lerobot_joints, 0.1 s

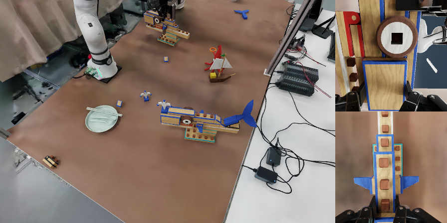R joints 56 11 18 -123 -5 133 80, 158 12 172, 1 -1 -100, -5 -100 0, 32. L joints -14 29 -43 -162 -129 103 105, 34 44 144, -25 -97 0, 0 0 100, 64. Camera 838 -1160 901, -28 50 -82, 88 48 -1
{"right_j1.pos": 55.9, "right_j2.pos": 10.7, "right_j3.pos": 17.8, "right_j4.pos": -122.9, "right_j5.pos": -5.3, "right_j6.pos": 132.6, "right_j7.pos": 79.8, "right_grip.pos": 36, "left_j1.pos": -13.5, "left_j2.pos": 29.2, "left_j3.pos": -42.6, "left_j4.pos": -161.9, "left_j5.pos": -129.3, "left_j6.pos": 103.1, "left_j7.pos": 104.7, "left_grip.pos": 72}

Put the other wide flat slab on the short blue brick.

{"right_j1.pos": 56.1, "right_j2.pos": 12.3, "right_j3.pos": 17.6, "right_j4.pos": -123.1, "right_j5.pos": -5.8, "right_j6.pos": 133.2, "right_j7.pos": 80.7, "right_grip.pos": 0, "left_j1.pos": -14.9, "left_j2.pos": 30.0, "left_j3.pos": -43.7, "left_j4.pos": -160.2, "left_j5.pos": -132.3, "left_j6.pos": 104.2, "left_j7.pos": 105.2, "left_grip.pos": 27}
